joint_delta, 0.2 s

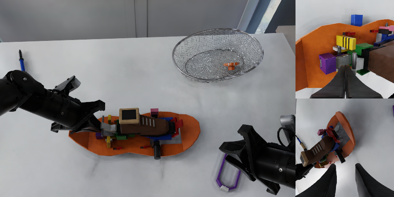R joints -1 71 -28 69 38 -11, 270 -186 152, 52 52 -67, -47 -48 -74, 26. L joints -11 115 -73 -46 55 15, 374 111 87, 4 -58 -81, 2 -81 58, 0. Camera 83 -6 643, 56 -2 -83, -3 -100 0

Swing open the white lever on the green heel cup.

R500500500500500500501 L489494486506515482500
